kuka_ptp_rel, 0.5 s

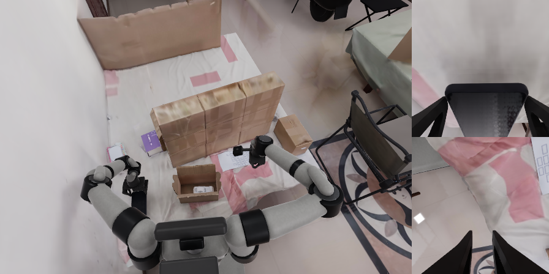R joints -84 75 -84 -114 13 39 -74, 334 -291 241, -18 3 -98, 96 -22 -18, 21. L joints -73 40 -107 -65 128 56 15, 311 303 66, -29 -2 -96, 4 -100 0, 78. Camera -116 -43 1228, 54 -3 -84, -9 -100 -2

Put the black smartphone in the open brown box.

R: GRIP(20.4)
L: PTP_REL {A1 -4.85, A2 -1.96, A3 -5.48, A4 -1.93, A5 -0.36, A6 -0.71, A7 -3.27}
L: GRIP(50.1)
